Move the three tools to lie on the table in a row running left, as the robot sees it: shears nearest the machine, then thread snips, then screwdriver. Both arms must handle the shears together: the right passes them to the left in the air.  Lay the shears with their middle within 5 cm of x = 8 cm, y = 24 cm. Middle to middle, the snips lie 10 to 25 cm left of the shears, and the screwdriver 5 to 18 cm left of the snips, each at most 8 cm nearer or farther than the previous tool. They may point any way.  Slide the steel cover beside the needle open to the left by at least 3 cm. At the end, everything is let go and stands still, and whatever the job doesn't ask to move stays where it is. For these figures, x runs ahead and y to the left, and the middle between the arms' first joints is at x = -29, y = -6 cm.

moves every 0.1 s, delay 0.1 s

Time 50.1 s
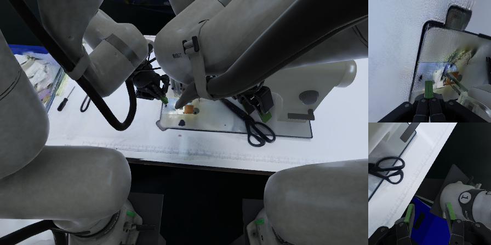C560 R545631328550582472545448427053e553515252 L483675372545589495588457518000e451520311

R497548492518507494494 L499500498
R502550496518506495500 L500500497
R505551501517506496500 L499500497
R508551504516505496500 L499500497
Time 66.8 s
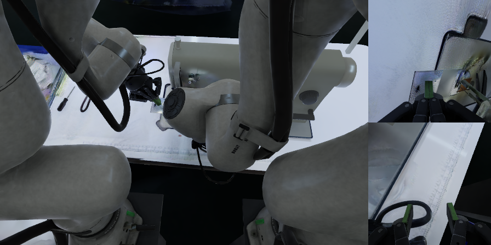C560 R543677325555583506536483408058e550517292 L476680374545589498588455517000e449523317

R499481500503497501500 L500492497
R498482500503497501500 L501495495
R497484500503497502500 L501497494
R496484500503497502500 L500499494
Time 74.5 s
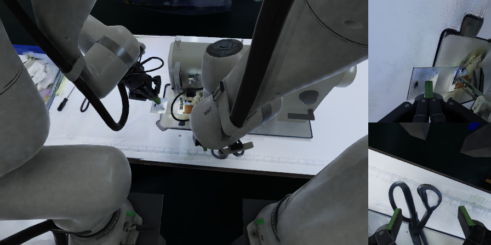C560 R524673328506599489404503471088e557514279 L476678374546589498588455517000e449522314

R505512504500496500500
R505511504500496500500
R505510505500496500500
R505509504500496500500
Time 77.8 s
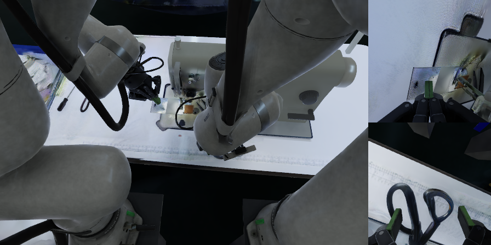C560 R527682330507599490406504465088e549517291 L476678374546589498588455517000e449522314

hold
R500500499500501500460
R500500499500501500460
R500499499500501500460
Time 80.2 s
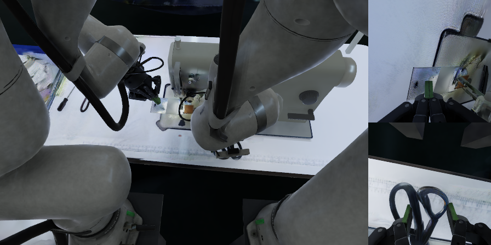C560 R527682330504599489401503487058e549517291 L476678374546589498588455517000e449522314

R499499498499502499510
R500499498
R500499498
R500499498
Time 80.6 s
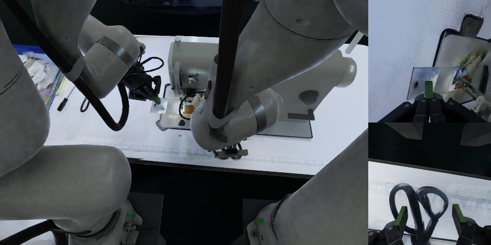C560 R527682330504599489400503491074e549517291 L476678374546589498588455517000e449522314

hold
hold
hold
R500499501
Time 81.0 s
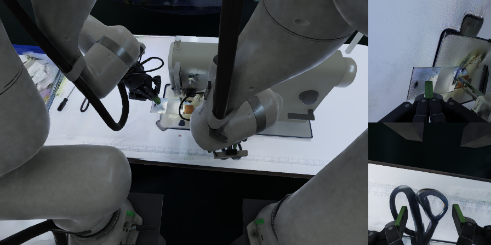C560 R527682329505599488401504491074e549517290 L476678374546589498588455517000e449522314

R499499502
R499499500501495501500
R500499497501491501500
R500500494500487501500
R502501492500485501500
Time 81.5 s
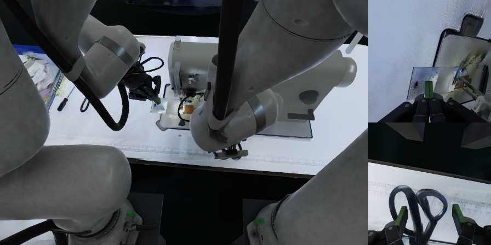C560 R527682329505599488401504488074e549517290 L476678374546589498588455517000e449522314

R503500493500488501500
R503500495501492501500
R503500497501495501500
R502499498501497501500
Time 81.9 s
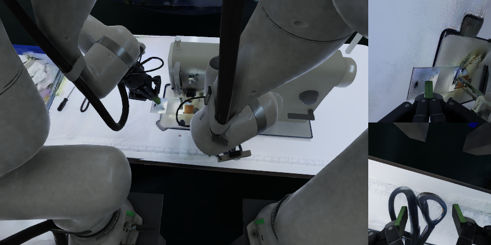C560 R526682327507599488403504478074e549517290 L476678374546589498588455517000e449522314

R502499499501497502500
R502499499501497502500
R502499499
hold
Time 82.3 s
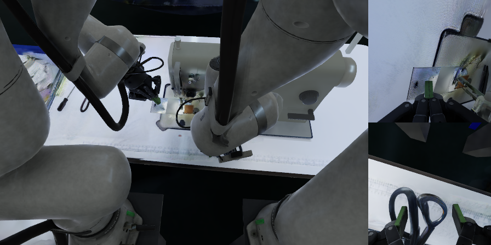C560 R527682327507599488403503475074e549517290 L476678374546589498588455517000e449522314

hold
hold
hold
hold
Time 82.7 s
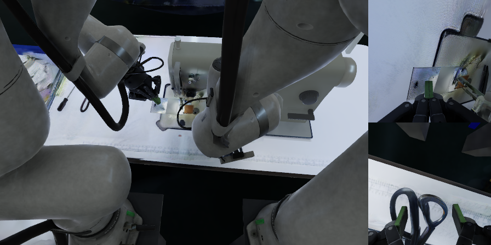C560 R527682327505599489403502475074e549516289 L476678374546589498588455517000e449522314

hold
hold
hold
R500501501500498500500
R500501501500497500500
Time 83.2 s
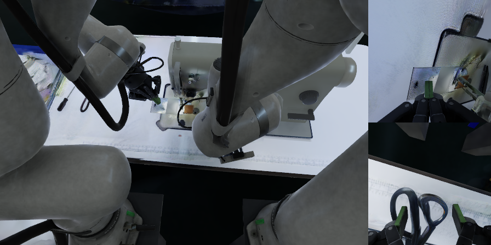C560 R527682327505599489403502476074e549516289 L476678374546589498588455517000e449522314

R500501501500497500460
R500501501500497499460
R500501501500498499460
R500501501500499499460
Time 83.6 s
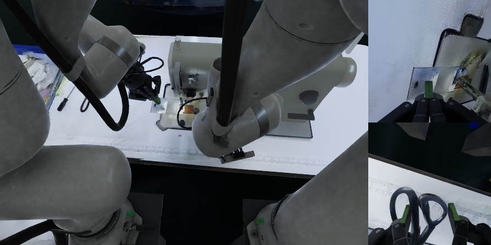C560 R527682327505599489404502474061e549516289 L476678374546589498588455517000e449522314

R500501501500500499460
R501501501500501499460
hold
hold
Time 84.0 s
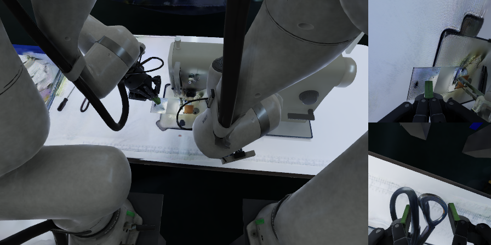C560 R527682327506599489404502471061e549516289 L476678374546589498588455517000e449522314

hold
hold
hold
hold
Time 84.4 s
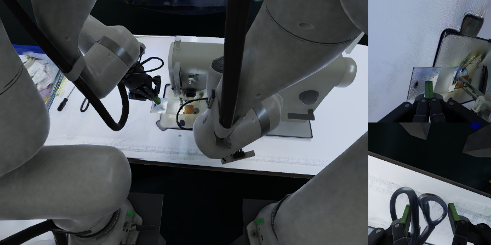C560 R527682327506599489404503472061e549516289 L476678374546589498588455517000e449522314

hold
hold
R501498501
R501495501
R501488501
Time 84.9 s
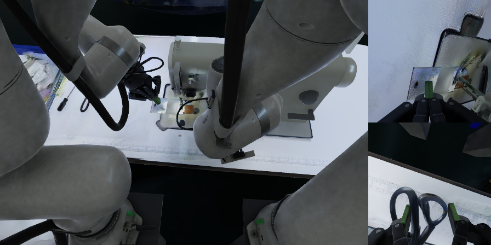C560 R527682327506599490404503473061e549516289 L476678374546589498588455517000e449522314

R500481501
R500481500
R499482501
R499485500
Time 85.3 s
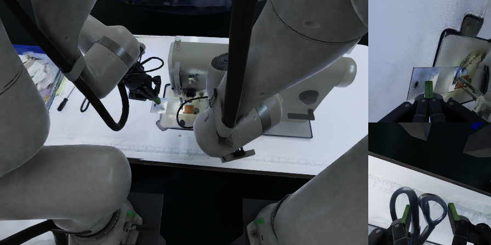C560 R527680327507599489404503473061e551516288 L476678374546589498588455517000e449522314

R500489499
R500490498
R500492499
R500494499
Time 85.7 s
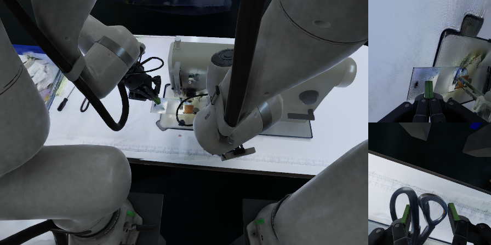C560 R527679327507599489404503473061e552515285 L476678374546589498588455517000e449522314

R500496498
R500499498
hold
hold
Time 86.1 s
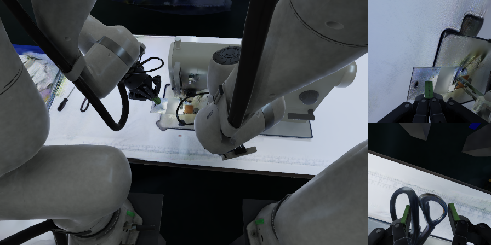C560 R527677327506599489404503473061e554514283 L476678374546589498588455517000e449522314

R499502500
R499501501
R499501501
R499501501
R499501501
R499501501
R499501501
R495495493498502498490 L496492500
R491488486496505495490 L491484500499500500500
R486481475494507493490 L485477499495499501500
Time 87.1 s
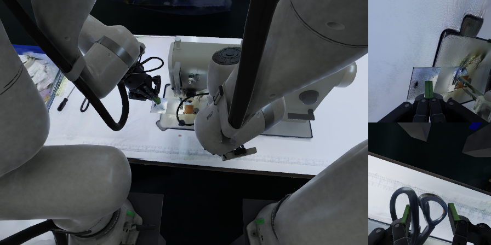C560 R527677326507599488403504475061e554514282 L476677374546589498588455517000e449522314

R482474468493508492490 L480471496490499502500
R483476471495507494490 L482473494489498502500
R482476468495506495490 L483476493487497503514
R481478463494506497490 L484479492486497503511
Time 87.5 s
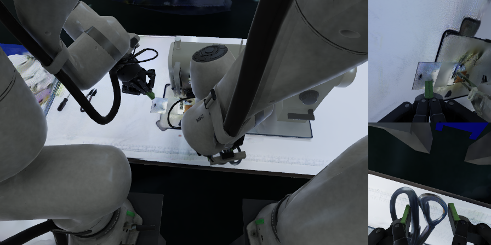C560 R524672318515597481403511480061e557513276 L471671374544590494589458520001e448519309

R483481466494505498490 L487484492487498503509
R478482465494501500490 L485485494486498503509
R474482465494499502490 L483486495485497504509
R475484469495498503490e516500488 L484488497486497504505
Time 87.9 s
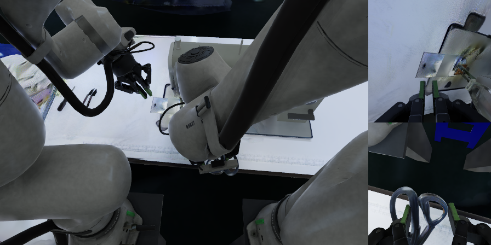C560 R520667310517595476402513483061e560513270 L469667373542590487589462524015e447518305

R467486480495494506490e509500497 L482487497485497505508
R459487490495490510490 L481486496484497506509
R463489496495491509490 L483488497486498505506
R462493508496491509490 L481487497486498506508
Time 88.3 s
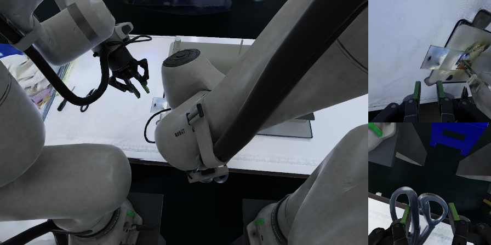C560 R512664303515595474403509476061e562513268 L465664371539589478590468530029e446518305

R461498516496490508490 L478487496485498506509
R465501517496492507490 L479488497486498506509
R463505523497492506490 L477487498485498507510
R461508527498492505490 L475487497484497508510
